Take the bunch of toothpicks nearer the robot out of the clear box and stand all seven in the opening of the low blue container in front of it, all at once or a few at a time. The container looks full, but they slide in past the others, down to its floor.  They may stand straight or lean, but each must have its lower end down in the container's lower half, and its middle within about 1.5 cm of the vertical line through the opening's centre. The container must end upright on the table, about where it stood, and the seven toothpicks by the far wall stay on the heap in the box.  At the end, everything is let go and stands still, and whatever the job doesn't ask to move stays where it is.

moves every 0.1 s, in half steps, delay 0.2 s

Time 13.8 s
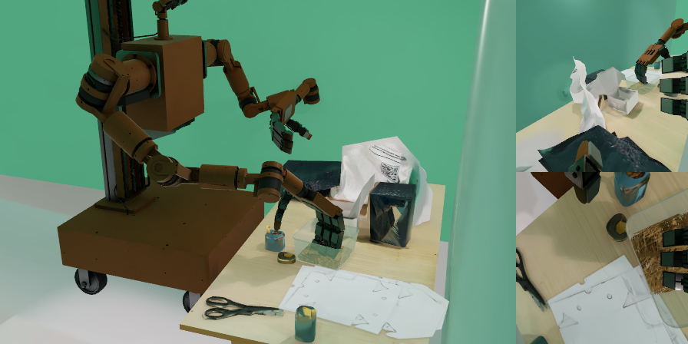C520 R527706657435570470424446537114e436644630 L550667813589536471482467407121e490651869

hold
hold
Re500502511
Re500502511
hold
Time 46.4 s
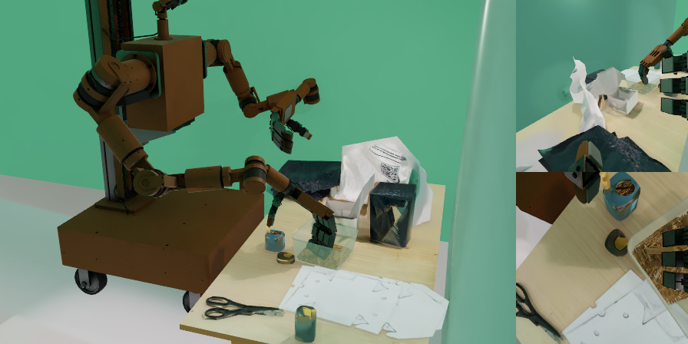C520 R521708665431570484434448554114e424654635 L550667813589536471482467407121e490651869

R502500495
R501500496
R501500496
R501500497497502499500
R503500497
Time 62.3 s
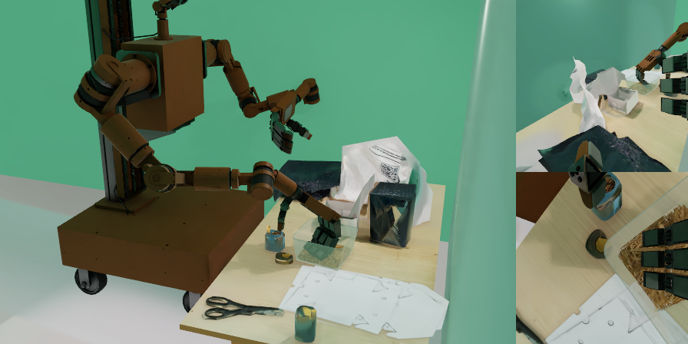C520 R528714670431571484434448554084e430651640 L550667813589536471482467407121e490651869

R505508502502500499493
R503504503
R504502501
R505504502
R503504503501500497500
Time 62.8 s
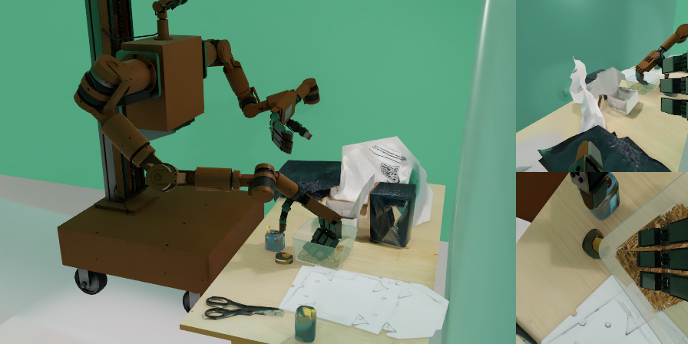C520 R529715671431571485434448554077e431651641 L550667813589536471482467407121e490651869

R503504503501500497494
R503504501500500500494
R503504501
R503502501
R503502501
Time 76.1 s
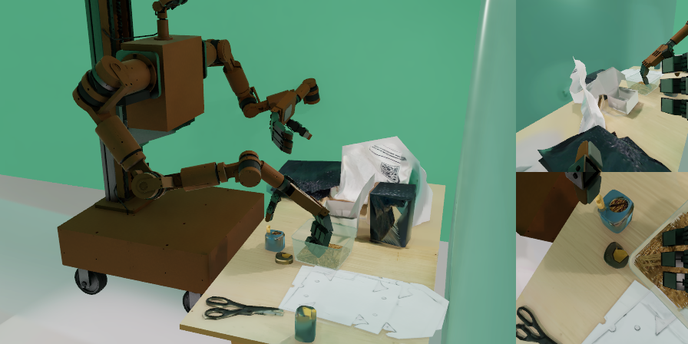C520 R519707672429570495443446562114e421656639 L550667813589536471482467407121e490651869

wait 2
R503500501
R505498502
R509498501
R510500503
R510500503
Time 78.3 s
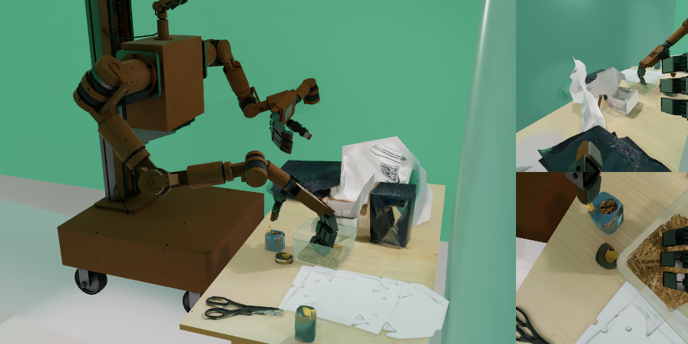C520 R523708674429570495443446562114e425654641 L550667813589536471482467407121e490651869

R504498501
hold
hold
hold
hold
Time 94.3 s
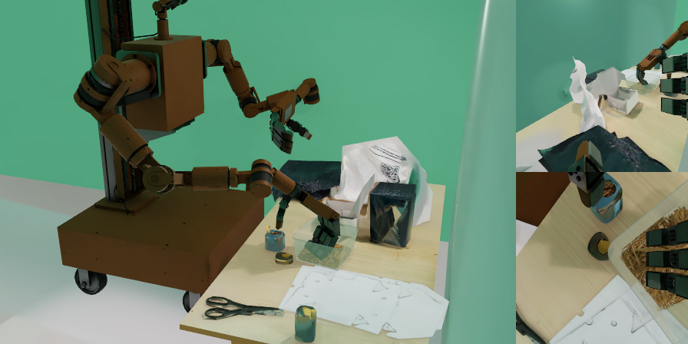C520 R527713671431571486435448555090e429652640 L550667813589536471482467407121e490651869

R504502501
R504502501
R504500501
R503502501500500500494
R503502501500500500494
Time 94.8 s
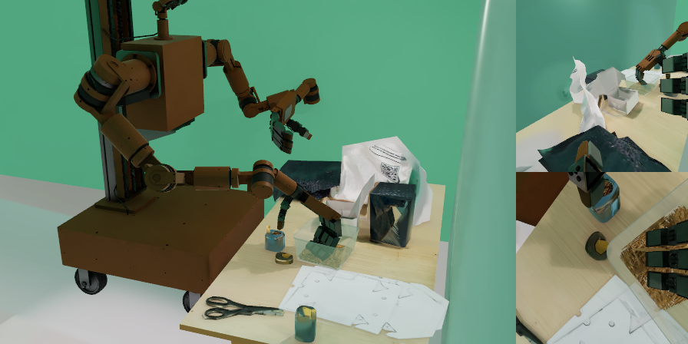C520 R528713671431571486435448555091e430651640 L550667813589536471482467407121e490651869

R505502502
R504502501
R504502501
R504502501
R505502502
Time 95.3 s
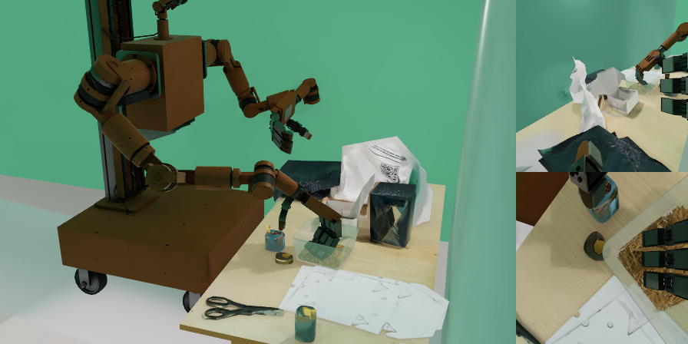C520 R529714672431571486435447555084e430651641 L550667813589536471482467407121e490651869

R503502501
hold
hold
hold
hold
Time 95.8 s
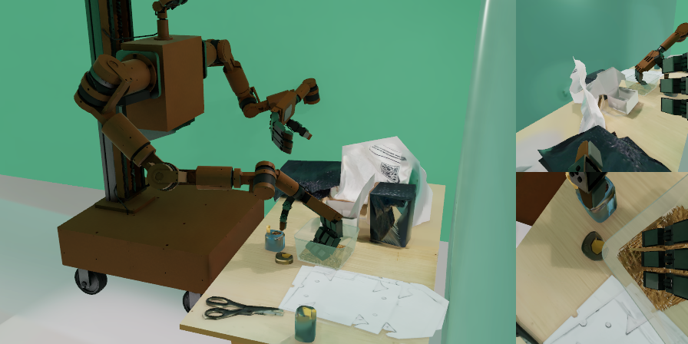C520 R530714672431571486435448555084e431650641 L550667813589536471482467407121e490651869

R504504501499500498495
R507506502499500498495
R507506502
R506504504502500499495
R505504502502500499495
R505506502
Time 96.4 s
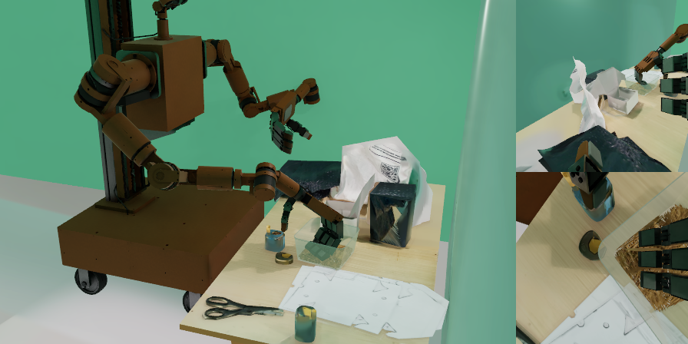C520 R531715672431571486435448555076e432650642 L550667813589536471482467407121e490651869

R505502502
R504504501499500498494
R504504501499500498494
R503504501
R504502501
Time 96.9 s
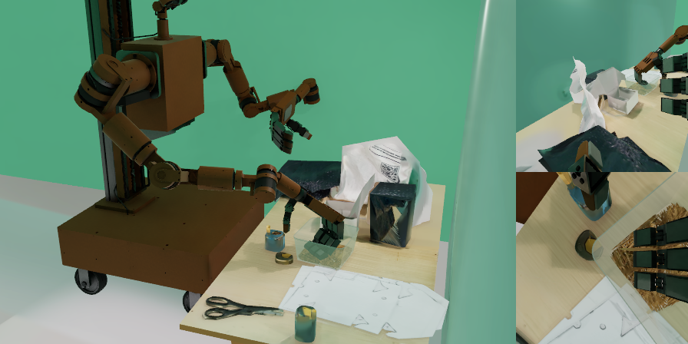C520 R532717673432572486434449555068e432650643 L550667813589536471482467407121e490651869

R504502501
R503502501
R503504501499500498495
R504504501499500498495
R504504501
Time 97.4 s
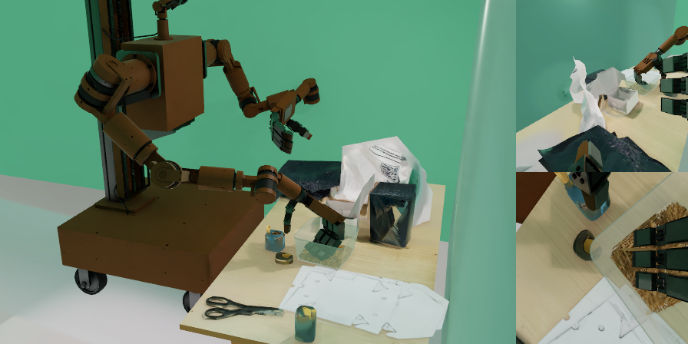C520 R533717673432572486434449555066e433649643 L550667813589536471482467407121e490651869

R503502501
R503502503
R504504501
hold
hold
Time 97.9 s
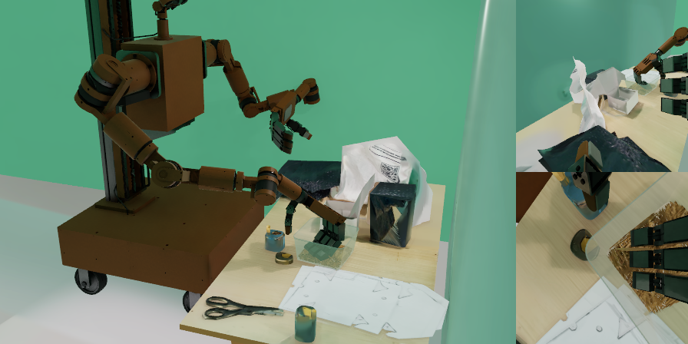C520 R533718674433573486434449555064e433649644 L550667813589536471482467407121e490651869

hold
hold
hold
R505502502502500499495
R510502505501500497495
R508496504
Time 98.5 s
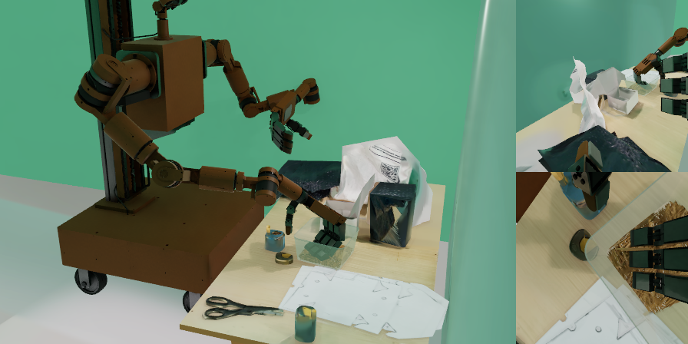C520 R534719674433573487434449555061e434649644 L550667813589536471482467407121e490651869

R503492501
R504496501500500500496
R510500503
R509492501
R504486501
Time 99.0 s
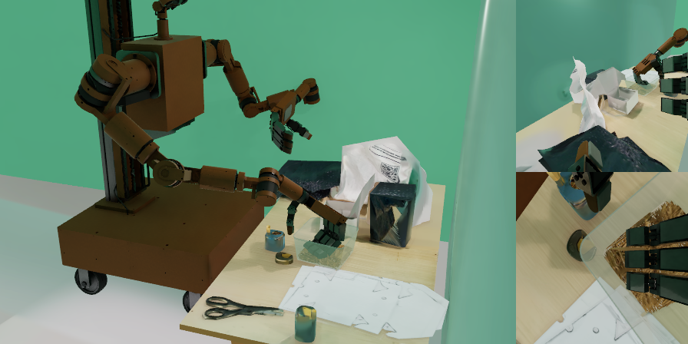C520 R535719674433573487434449555054e434649645 L550667813589536471482467407121e490651869

R502482499
R502476499
R502472499
R501472497
R502482499
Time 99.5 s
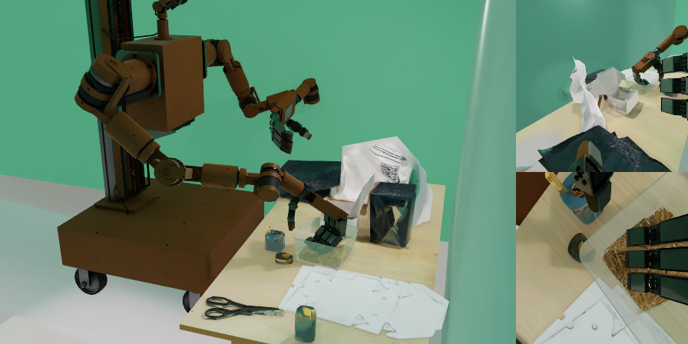C520 R535715676433573487434449555054e435648644 L550667813589536471482467407121e490651869

R502492499
hold
hold
hold
hold
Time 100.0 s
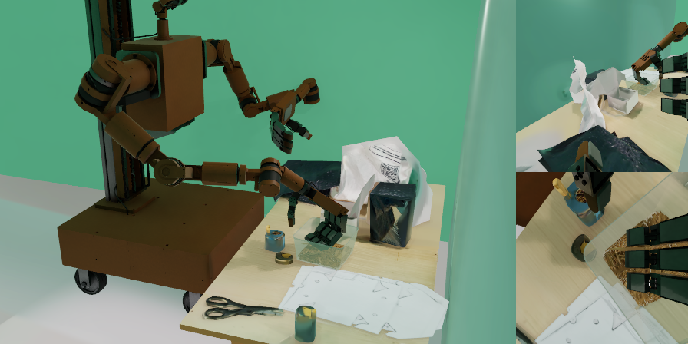C520 R535712676433573486434449555054e435648644 L550667813589536471482467407121e490651869

R500488500
R500476500
R500472500
R499472498
R499472498
R502476499
R502476499
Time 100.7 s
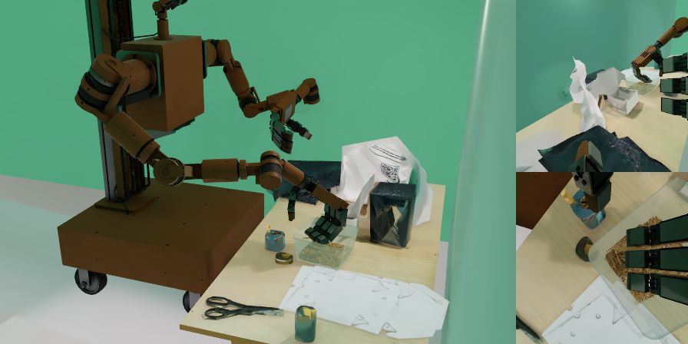C520 R535705676433573487434449555054e436647643 L550667813589536471482467407121e490651869

R500474500
R500472500
R499472498
R499480498
R492492507501508496500
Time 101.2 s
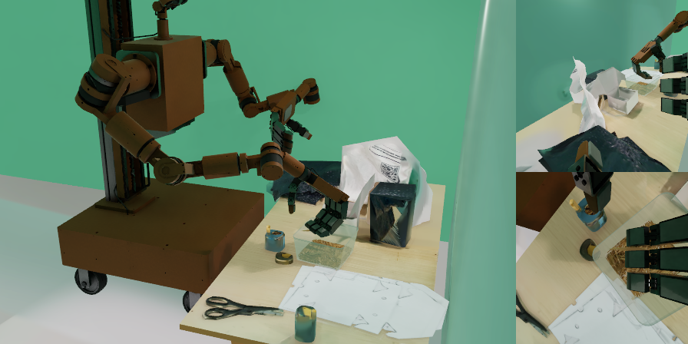C520 R535699676433573486434449554054e436647642 L550667813589536471482467407121e490651869

R482498515500514489500
R478502516500514487500
R479504514501512491500
R482502515501510491500
R481500518502512489500
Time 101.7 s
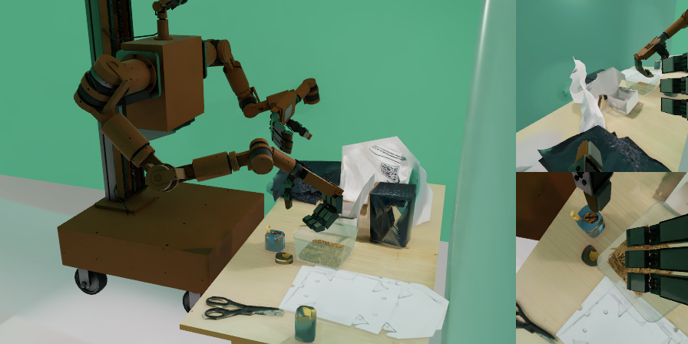C520 R532696679437577493435453560054e429652643 L550667813589536471482467407121e490651869

R480502520502514489500
R480502520500512489500
R479506518500512489500
R479508518502514489500
R478512514502514489500
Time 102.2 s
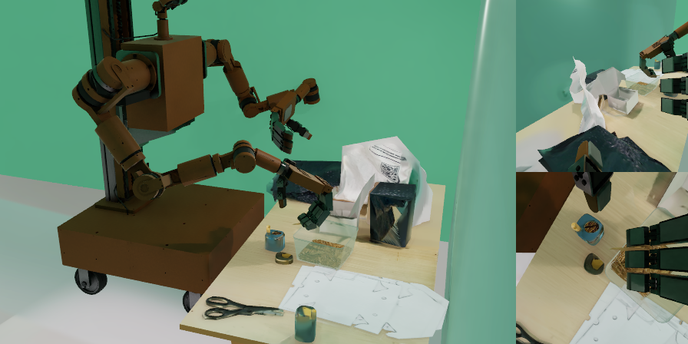C520 R527696683445583501439458567054e417659648 L550667813589536471482467407121e490651869

R481510511501512491500
R481510513501512491500
R484510514501510491500
R485512512500510494500
R487510511500508494500
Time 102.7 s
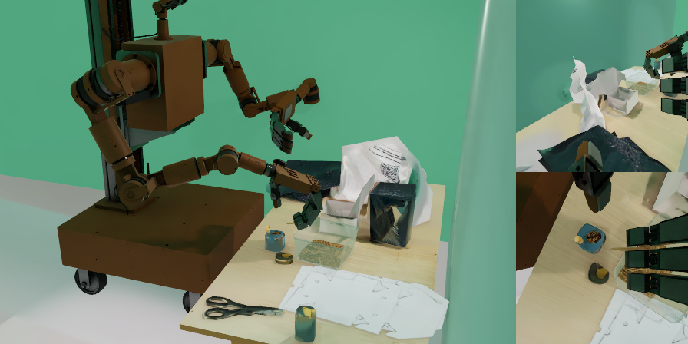C520 R522699687453588509443462573054e404664657 L550667813589536471482467407121e490651869

R489508510500508494500
R488508509500508494500
R491506505e482502504
R493506505501502497500e489502498
R495506504501504496500
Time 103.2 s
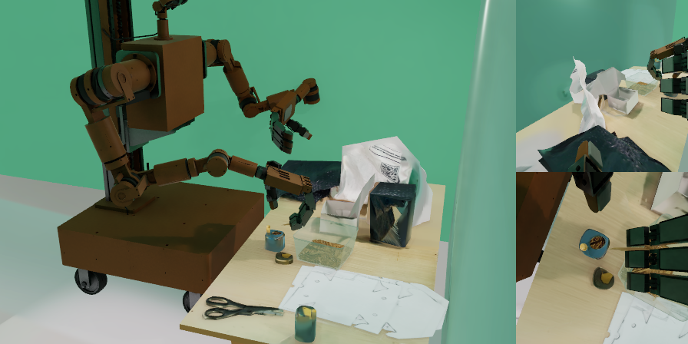C520 R519701690459590513447465577054e395665665 L550667813589536471482467407121e490651869

R493506505501506496500
R494504506
R494506506501502497500e488500507
R495504504501504497500
R494504502
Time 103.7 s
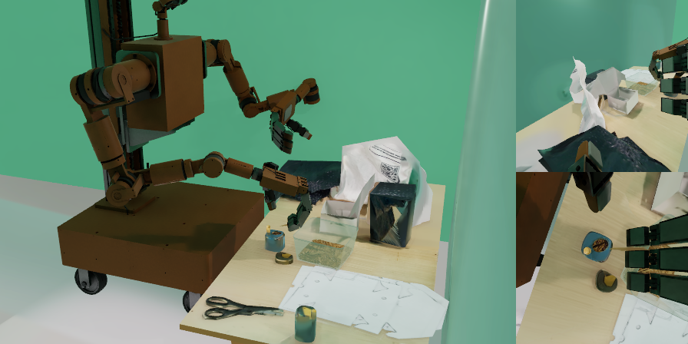C520 R518702691463592515448466579054e391665668 L550667813589536471482467407121e490651869

R495504504499502498500
R497502503501502496500
R497504503
R497504503500502500500
R496502501500504500500
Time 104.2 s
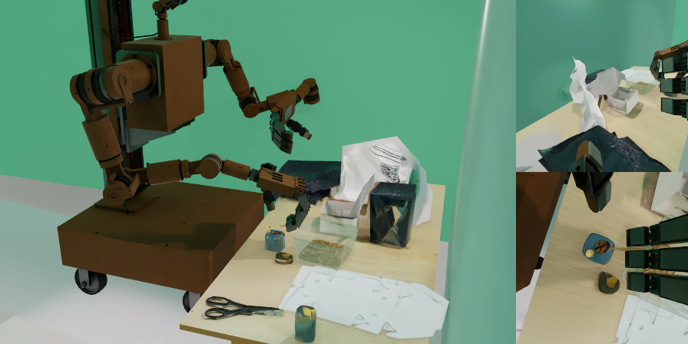C520 R517703692465592516449467580054e388665671 L550667813589536471482467407121e490651869

R497502503e494502496
R497504503501502497500e494504489
R496504501
R496502501499502498500
R496502501
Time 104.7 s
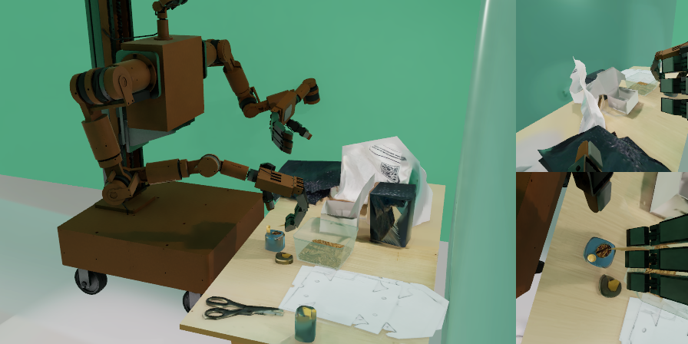C520 R516703693467593518451467580054e387664672 L550667813589536471482467407121e490651869

R496504501499502498500
R497502503
hold
hold
hold
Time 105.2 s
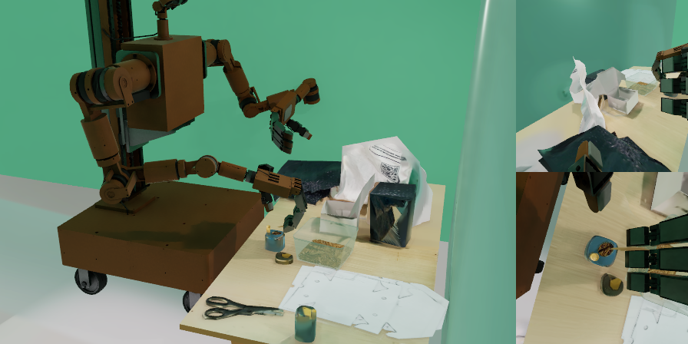C520 R515704693468593517451468581054e384664674 L550667813589536471482467407121e490651869

hold
R496512501500500494500
R492522503500500487500
R491522503498500488500
R492522503498500482500
R494520502497500475500
R492516503498500484500
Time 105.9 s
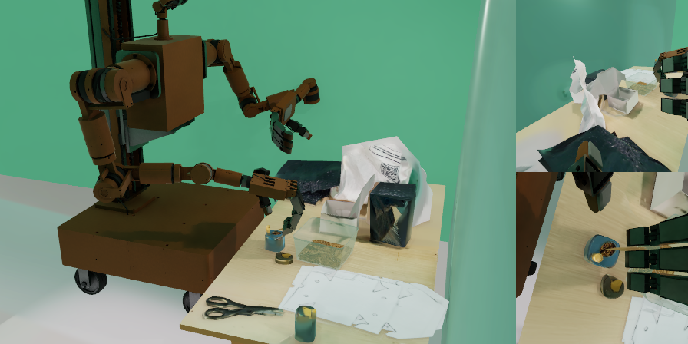C520 R514707693477596517449473582054e379662678 L550667813589536471482467407121e490651869

R492512503499500485500
R492510501497500480500
R492510501496500478500
R492510503500500487500
R494506502500500487500
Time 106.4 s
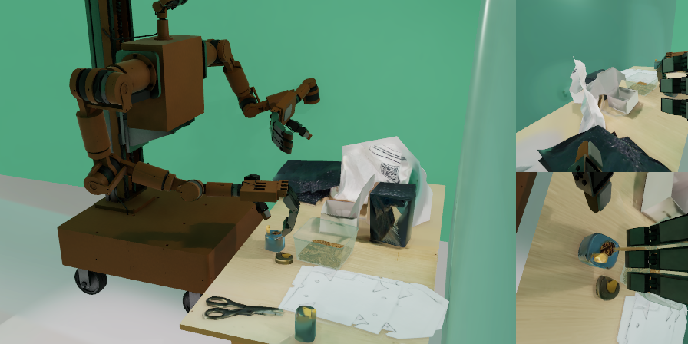C520 R513711693495599515445485582054e374658688 L550667813589536471482467407121e490651869

R494508500499500485500
R496506499498500484500
R496508499499500485500
R496506501500500489500e501510480
R497504499499500492500e500512477
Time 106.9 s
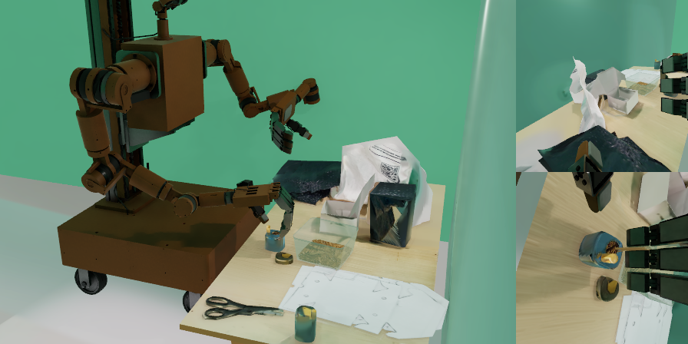C520 R511713694508599513443493582054e374657689 L550667813589536471482467407121e490651869

R497506497499500492500
R497506497500500494500
R497504499500500494500
R497504499
R497504499499500496500e500508481
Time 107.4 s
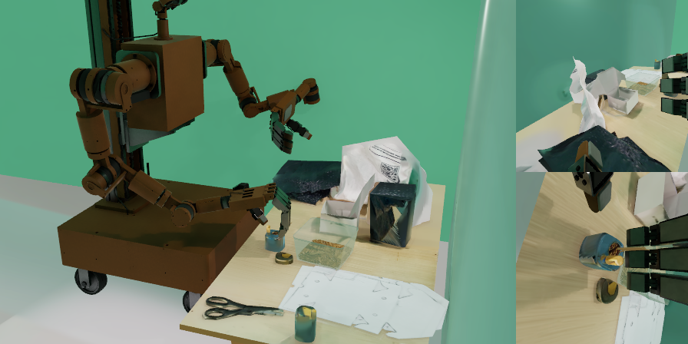C520 R510714694515598513443498582054e375659686 L550667813589536471482467407121e490651869

R497504499499500496500e501510478
R499504498501500496500
R497504499501500496500
R497504499501500496500
R497506499498500494500
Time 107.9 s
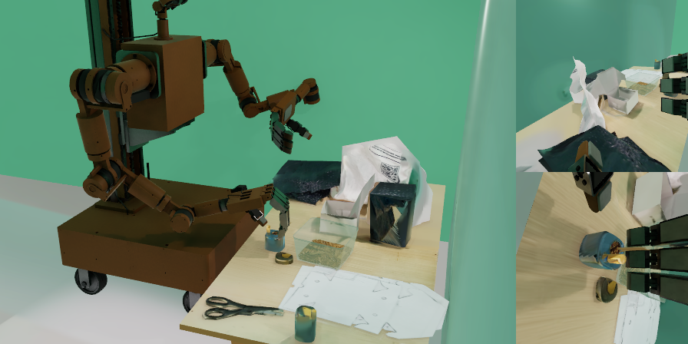C520 R510715694520597513443501582054e375660683 L550667813589536471482467407121e490651869

R499504498
R497504499501500496500e504508482
R497506499501500496500e505508479
R499504496
hold
